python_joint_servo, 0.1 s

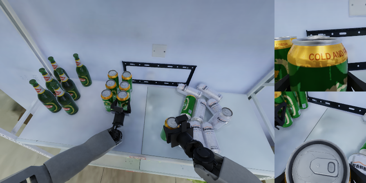R joints -2 -46 47 127 -48 -27 -34, 436 -54 168, 77 39 -51, 45 -89 -1, 66. L joints 9 40 -51 -86 22 -36 -44, 590 215 111, 96 -2 27, -1 -100 -4, 67. Torso joints -37. Base. Head 8 52. Camera 149 68 767, 61 9 -79, 15 -99 0
right.servo_j([-0.043, -0.810, 0.827, 2.220, -0.839, -0.466, -0.601])
right.gripper.move(0.066)
left.servo_j([0.163, 0.692, -0.887, -1.506, 0.384, -0.631, -0.770])
left.gripper.move(0.067)
torso.move(-0.037)
base.move(0.000, 0.000, 0.000)
head.move(0.140, 0.913)

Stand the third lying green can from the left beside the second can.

right.gripper.move(0.025)
left.servo_j([0.159, 0.693, -0.891, -1.511, 0.378, -0.627, -0.780])
left.gripper.move(0.026)
head.move(0.140, 0.915)
